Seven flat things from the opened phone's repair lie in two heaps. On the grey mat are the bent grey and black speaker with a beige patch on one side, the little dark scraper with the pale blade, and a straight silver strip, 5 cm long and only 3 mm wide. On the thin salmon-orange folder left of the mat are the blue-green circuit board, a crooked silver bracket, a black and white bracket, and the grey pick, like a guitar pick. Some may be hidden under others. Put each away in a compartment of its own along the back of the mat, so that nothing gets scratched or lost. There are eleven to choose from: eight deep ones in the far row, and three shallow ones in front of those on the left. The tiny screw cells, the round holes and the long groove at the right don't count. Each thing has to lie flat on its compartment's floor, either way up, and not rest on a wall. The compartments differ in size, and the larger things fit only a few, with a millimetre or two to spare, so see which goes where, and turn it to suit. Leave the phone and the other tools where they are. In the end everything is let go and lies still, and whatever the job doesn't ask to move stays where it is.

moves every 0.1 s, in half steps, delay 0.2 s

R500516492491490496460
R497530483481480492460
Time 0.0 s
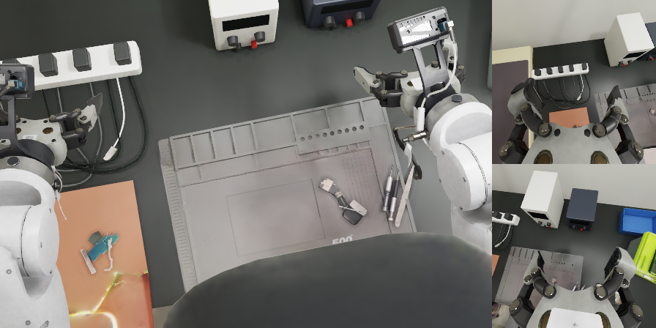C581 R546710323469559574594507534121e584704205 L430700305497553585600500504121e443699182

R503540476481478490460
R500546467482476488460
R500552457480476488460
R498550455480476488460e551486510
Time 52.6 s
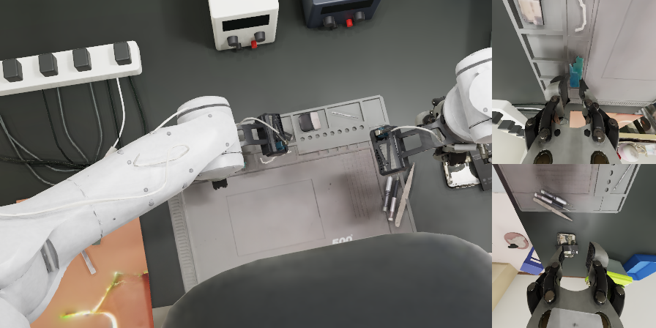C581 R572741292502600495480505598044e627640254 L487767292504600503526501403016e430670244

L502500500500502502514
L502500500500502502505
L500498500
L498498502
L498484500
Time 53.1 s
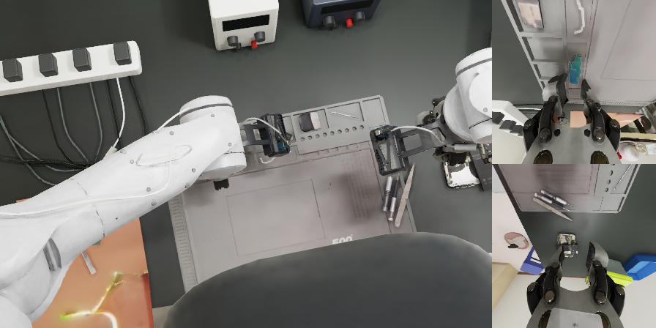C581 R572741292502600495480505598044e627640254 L487767292504600503525501403023e431669244

L498470500
L502476502
L501490504
hold
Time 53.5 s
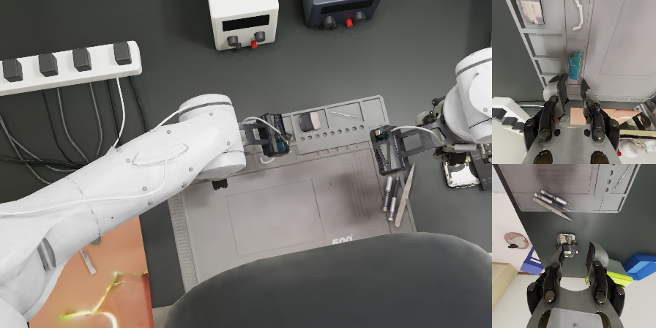C581 R572741292502600495480505598044e627640254 L487764292503600502525501403021e430669244

hold
L487494491500496498508
L473488483500492498508
L454490473500490500505
L446490465498492500500
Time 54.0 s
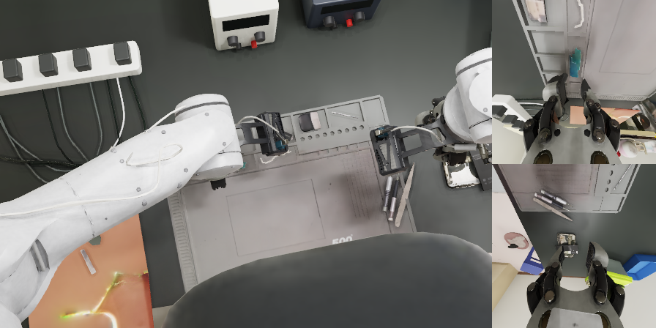C581 R572741292502600495480505598044e627640254 L485762291504600503527502404025e427668243

L440494460498492500500
L442494462500492500500
L442496461500492500500
L442496462500492500500
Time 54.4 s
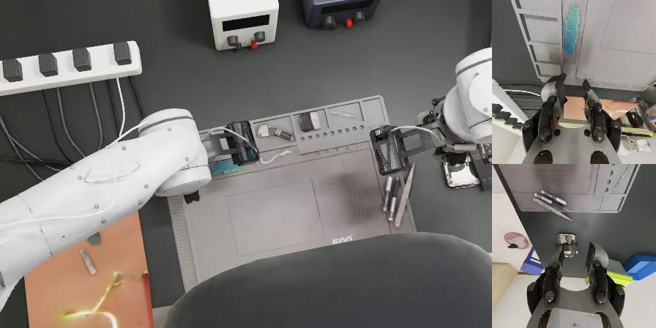C581 R572741292502600495480505598044e627640254 L474760285504600503533502406028e415666238

L440498460498492500500
L442500461498492500500
L440502460500492500500
L441502458500494500500
